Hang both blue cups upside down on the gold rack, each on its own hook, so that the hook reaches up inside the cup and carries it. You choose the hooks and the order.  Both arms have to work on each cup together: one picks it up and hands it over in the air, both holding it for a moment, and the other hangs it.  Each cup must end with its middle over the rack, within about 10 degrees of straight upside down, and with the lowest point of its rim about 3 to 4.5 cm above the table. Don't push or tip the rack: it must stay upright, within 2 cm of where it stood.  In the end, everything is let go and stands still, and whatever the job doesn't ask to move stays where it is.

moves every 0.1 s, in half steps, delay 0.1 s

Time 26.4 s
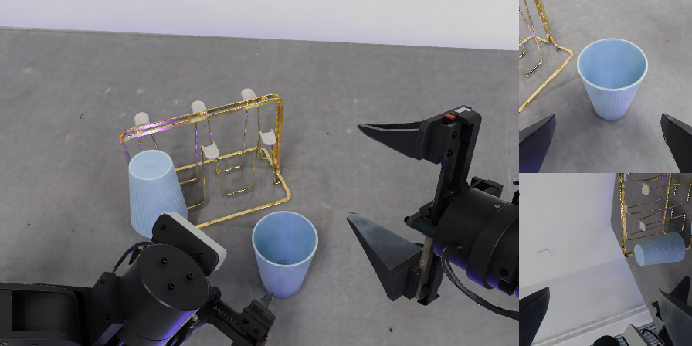C550 R522584320437525574498594466087 L494629320548558565579503439087

L504498496
L504498496
L504498498
L504498498
L504498496
L504498496
L513510507
L524520516
L535530530
L545532542
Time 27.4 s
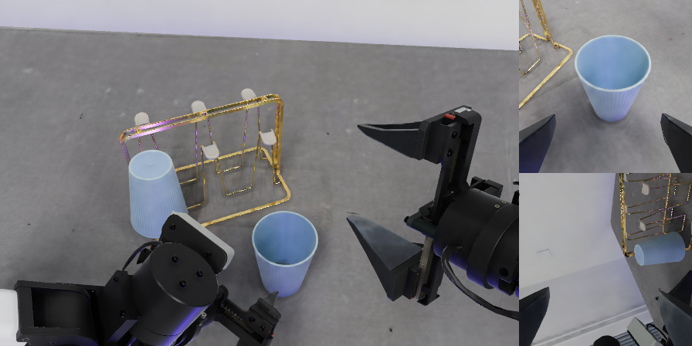C550 R522584320437525574498594466087 L497633323547559565580503439087

L540526536
L540526536
L545530542
L533524529
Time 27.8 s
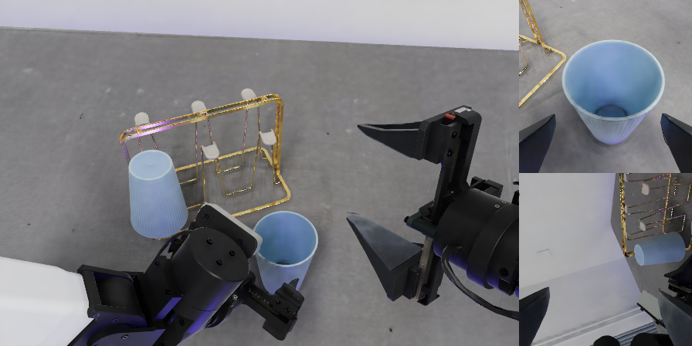C550 R522584320437525574498594466087 L504640331547559565580503440087

L526514521
L528512521
L522514516
L515508506
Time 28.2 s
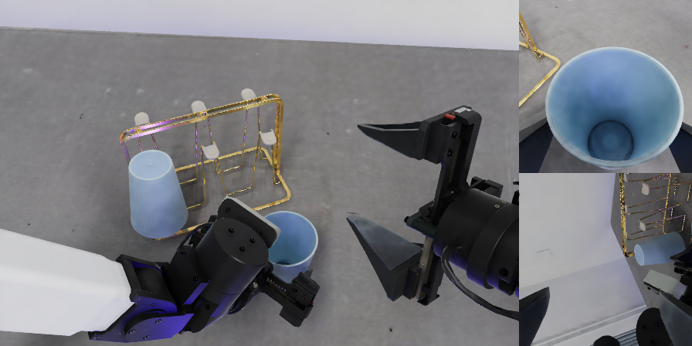C550 R522584320437525574498594466087 L508644335548559565579503439087

L510500503498504498469
L508500501498504498469
L504502498498504500482
L504502496500502500485
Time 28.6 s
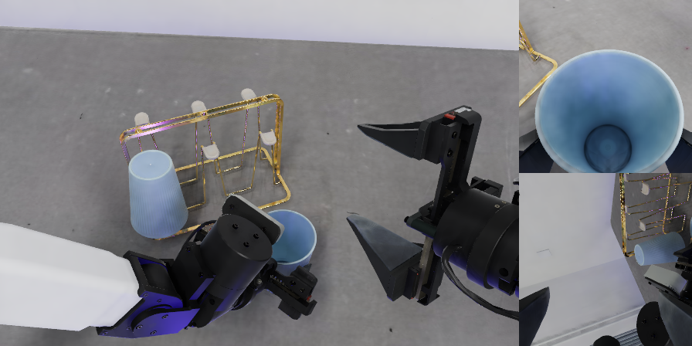C550 R522584320437525574498594466087 L508644336549559565579502439072

L504502496500502500485
L504502498500502500485
L504502498
L504502498
L504492498
L504482498
L502454496495498492490
L502430498490494485490
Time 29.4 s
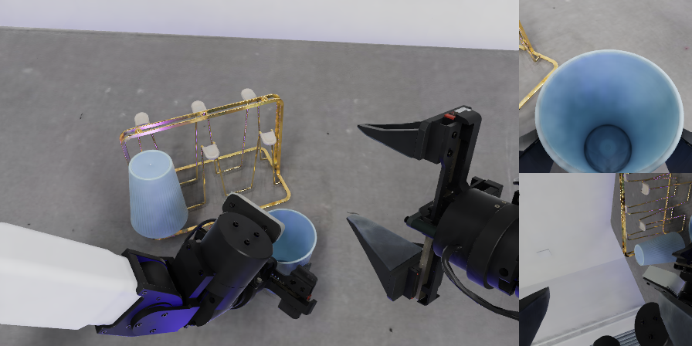C550 R522584320437525574498594466087 L508641336548559565580501439072

L502448498493496487490
L500468496486492481490
L497476492481488474490
L497462494478484466490
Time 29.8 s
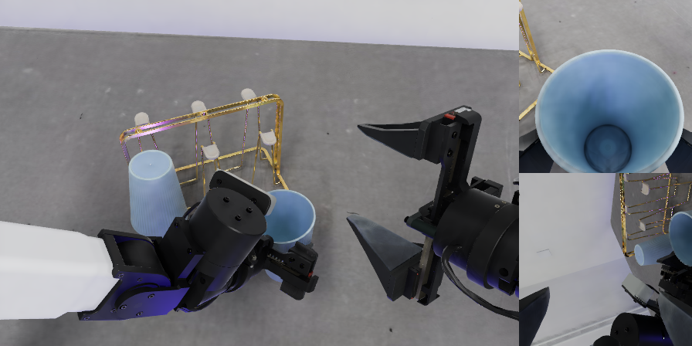C550 R522584320437525574498594466087 L508632336552557564583487445072

L498460496478482464490
L498462496476482464490
L497464494476484462490
L495464494476484462490
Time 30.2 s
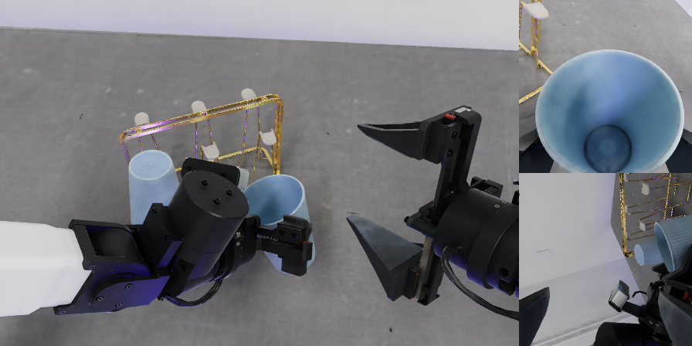C550 R522584320437525574498594466087 L507624335556554563583462459072

L495462494476482462490
L498460496478482462490
L495462494476482464490
L493464495476484464490
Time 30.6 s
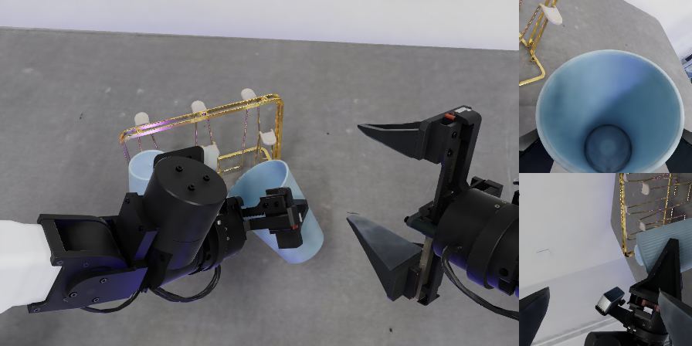C550 R522584320437525574498594466087 L506617335560549563575439476072

L493462495478484464490
L496462496478482464490
L496462496478482464490
L494460497478482462490
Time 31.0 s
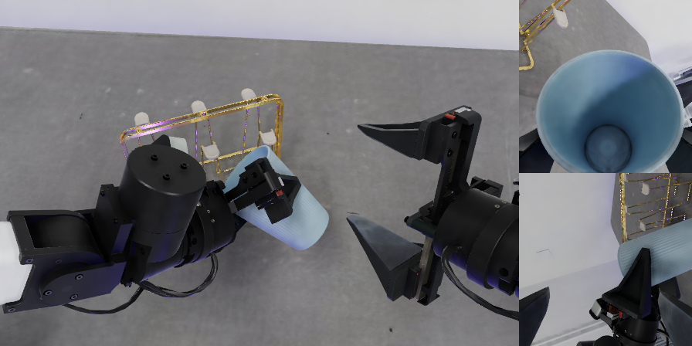C550 R522584320437525574498594466087 L505610334563544564562421493072

L494460497478482462490
L494460497478482464490
L492460497478480464490
L492458497478480464490
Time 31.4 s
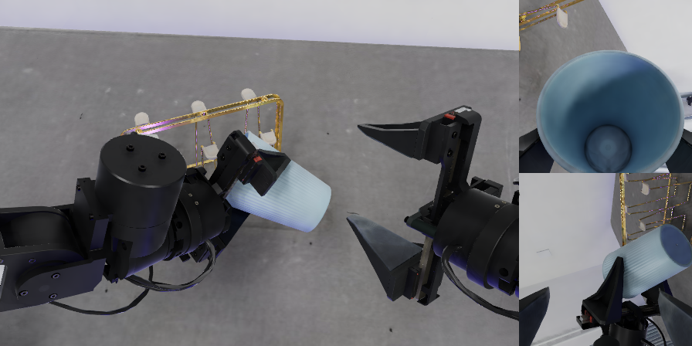C550 R522584320437525574498594466087 L503603334564538567542410512072

L492458499478482464490
L494458497478482464490
L494462497480484468490
L496474496488490477490
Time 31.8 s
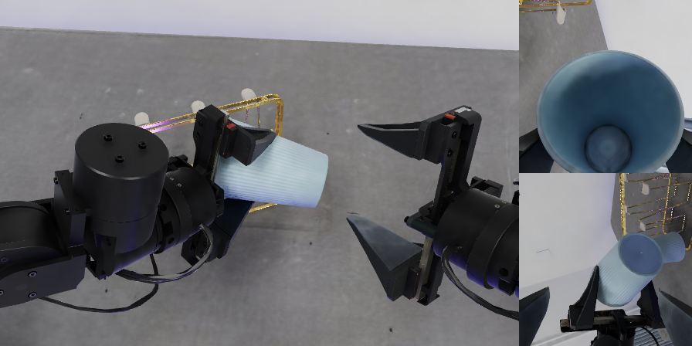C550 R522584320437525574498594466087 L502596334564533569519406528072

L496478498490492485490
L498478498493494487490
L498476498493494489490
L498480496495496490490
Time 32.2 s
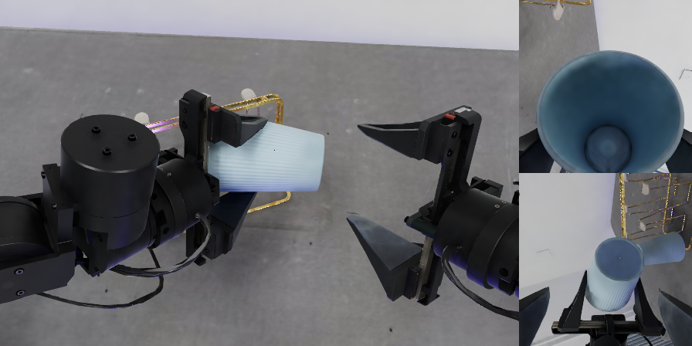C550 R522584320437525574498594466087 L501592334563532571509406534072

L498482496497498494490
L496482496498498496490
L498480496498500496490
L498486498
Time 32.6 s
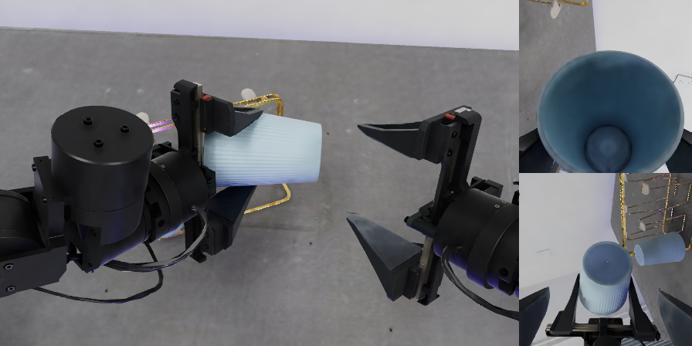C550 R522584320437525574498594466087 L500589334563531571506407536072

L500492498
L502496498
L502494498
L504494498
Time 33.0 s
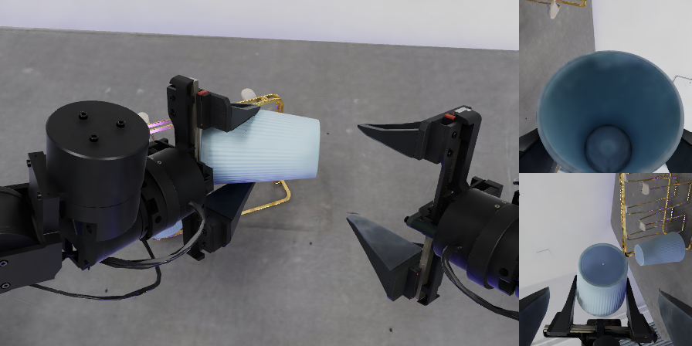C550 R522584320437525574498594466087 L500589334563531571505407536072

L504494496
L502494496
L502496498
L504496498
L504496498
L504496498
L504494498
L504494498
L502496498
L502498498
L502498498
L502498498
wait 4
R485502510
R468504520502498502500
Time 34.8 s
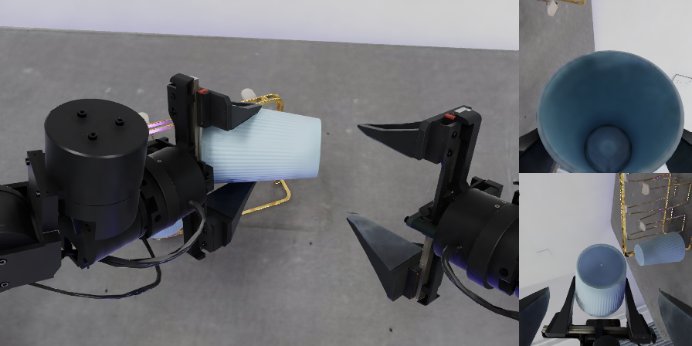C550 R520584320437526573498594465087 L500589334563531571505407536072

R456506537
R451508549
R462506542502502504500
R470498535504502504500
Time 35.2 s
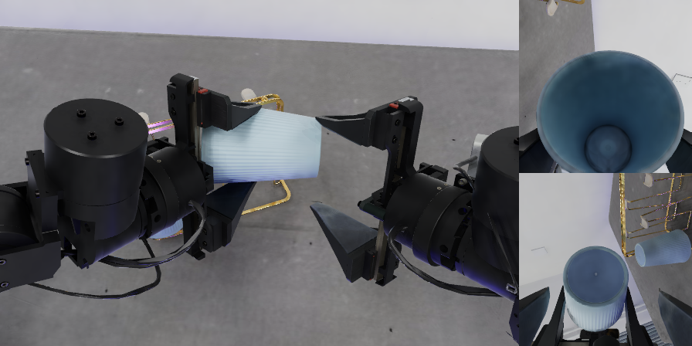C550 R512588327436526572498594465087 L500589333563531571505407536072

R471498533
R479500526
R488498515
R495494509502502502460
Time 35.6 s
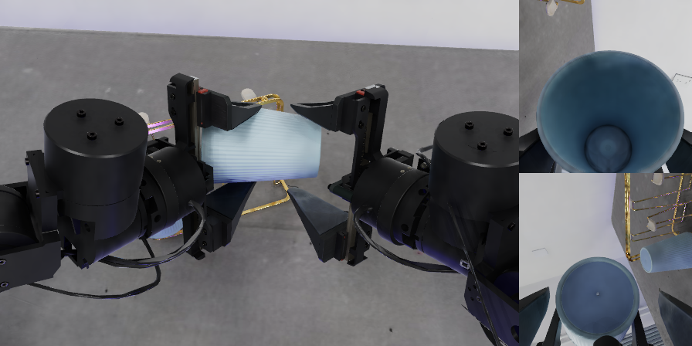C550 R508588332436524573498594467087 L500589333563531571505407536072

R498498504500502502460
R500498502500500502472
R498500502498500500483
R500500502498500500483
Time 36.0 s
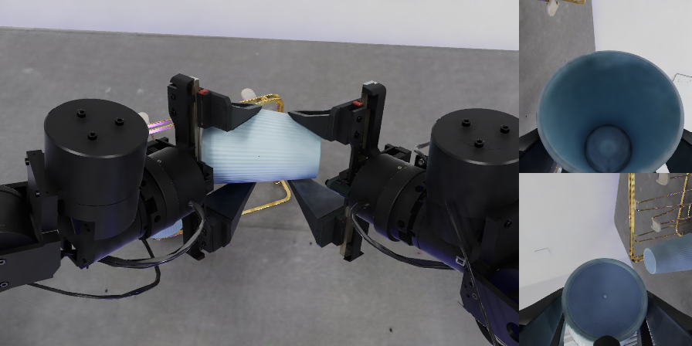C550 R508588332436523573497594467062 L500589333563531571506407536072

R500500502498500500483
R500502500
hold
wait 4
L500500500500498500517
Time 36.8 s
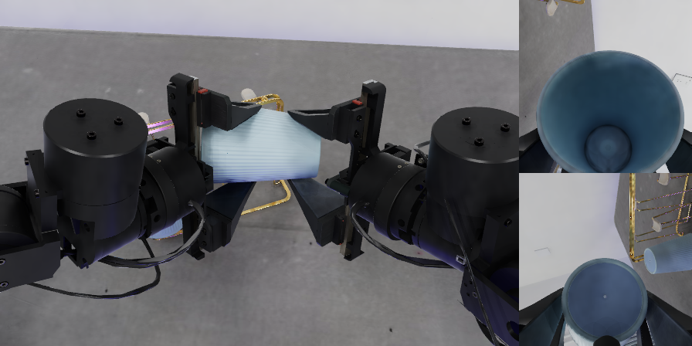C550 R508587332436524573498595467062 L500589333563531571506407536072

L500500500500498500517
L500500500500500500512
R498496502 L498504500
R500494502 L498504500
